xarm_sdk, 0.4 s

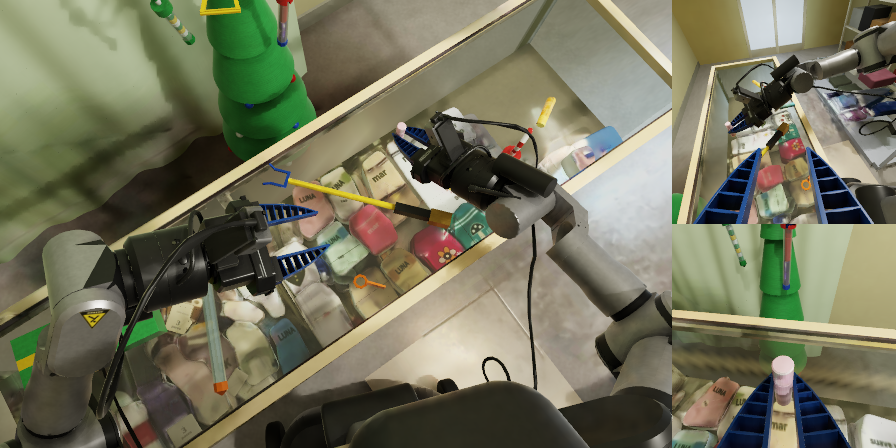R 552 -199 35, 79 45 -41, 49 -87 -1, 17. L 339 23 294, 8 -92 -38, -100 -9 0, 44. Camera 186 31 910, 25 -6 -97, -25 -97 0
right.set_servo_cartesian([551.6, -198.7, 35.4, -178.2, -65.5, 27.9])
right.set_gripper_position(139)
left.set_servo_cartesian([338.9, 22.6, 293.7, -179.8, -67.6, -85.1])
left.set_gripper_position(364)

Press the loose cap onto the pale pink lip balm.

right.set_servo_cartesian([552.1, -197.0, 30.2, -178.2, -65.3, 28.1])
right.set_gripper_position(0)
left.set_gripper_position(370)
